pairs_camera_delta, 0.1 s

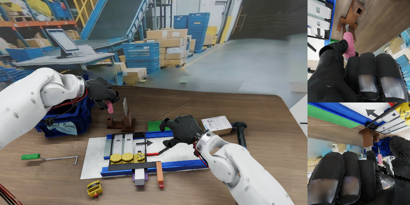R 41 126 633, -74 45 50, 18 85 -50, 35, tips -18 -118 192, -14 -169 192, -19 -128 102, 4 -122 105, 16 -120 95. L -181 9 692, 24 74 63, 48 -65 59, 18, tips -14 119 192, -17 153 195, -21 118 118, -1 113 120, 10 115 110. Camera 684, -1 -70 -71

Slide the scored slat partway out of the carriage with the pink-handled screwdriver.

R: position x=+0 y=+0 z=+0 grip=+3 thumb thumb_x=+0 thumb_y=+0 thumb_z=+0 index index_x=+0 index_y=+1 index_z=+0 | L: position x=-31 y=-8 z=+36 rotation rx=-0.2 ry=+3.6 rz=+4.2 grip=-18 thumb thumb_x=+0 thumb_y=+0 thumb_z=+0 index index_x=+0 index_y=+0 index_z=+0 ring ring_x=+0 ring_y=+0 ring_z=+0
